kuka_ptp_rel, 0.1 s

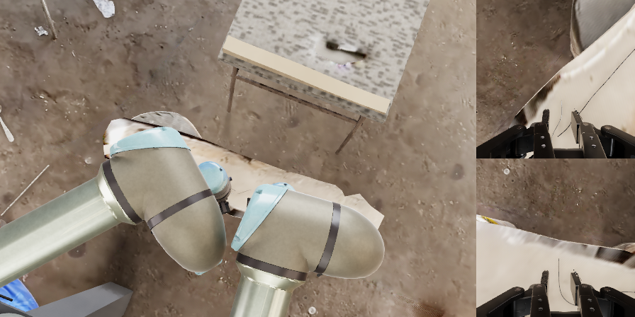R joints 95 -2 96 -184 -88 -11, 478 -90 430, -1 4 -100, -29 96 4, 29. L joints 50 -1 96 -187 -94 12, 464 51 429, 0 -7 -100, 78 63 -4, 30. Camera 362 -41 1922, 14 6 -99, 37 -93 0

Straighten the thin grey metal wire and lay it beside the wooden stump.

R: PTP_REL {A1 0.05, A2 0.14, A3 -0.13, A4 0.01, A5 0.00, A6 0.06}
R: GRIP(30.2)
L: PTP_REL {A1 0.00, A2 0.19, A3 -0.24, A4 0.01, A5 0.00, A6 0.00}
L: GRIP(29.7)
